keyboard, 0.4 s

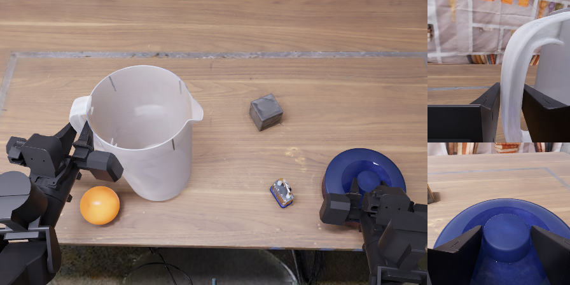R 300 717 251, 11 39 92, 99 1 -12, 45. L -227 604 324, 22 7 97, 97 -10 -21, 15. Camera 794, 0 90 43, 100 0 0

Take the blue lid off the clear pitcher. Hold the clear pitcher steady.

R> f2 x44 L> a1 x15
